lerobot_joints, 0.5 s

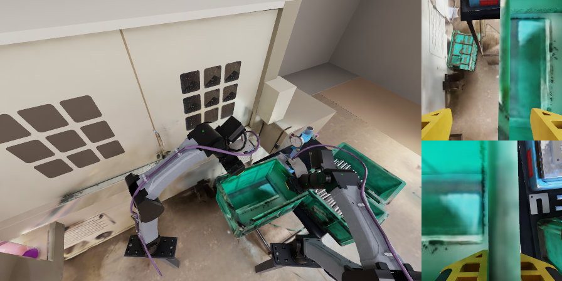R joints 0 61 61 -66 -13 -23, 232 -273 205, 40 23 -89, 45 -89 -3, 10. L joints -51 105 122 -78 5 10, 254 -25 305, 24 -44 -87, -88 -47 -1, 60. Camera -123 56 858, 66 3 -75, 5 -100 1
{"right_j1.pos": 0.1, "right_j2.pos": 60.7, "right_j3.pos": 61.2, "right_j4.pos": -66.3, "right_j5.pos": -13.1, "right_j6.pos": -23.4, "right_grip.pos": 11, "left_j1.pos": -50.8, "left_j2.pos": 104.8, "left_j3.pos": 122.2, "left_j4.pos": -77.8, "left_j5.pos": 5.3, "left_j6.pos": 9.9, "left_grip.pos": 65}

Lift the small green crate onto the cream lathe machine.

{"right_j1.pos": 0.3, "right_j2.pos": 60.8, "right_j3.pos": 61.0, "right_j4.pos": -68.7, "right_j5.pos": -13.1, "right_j6.pos": -23.7, "right_grip.pos": 0, "left_j1.pos": -51.2, "left_j2.pos": 105.7, "left_j3.pos": 122.3, "left_j4.pos": -78.0, "left_j5.pos": 6.1, "left_j6.pos": 10.3, "left_grip.pos": 65}
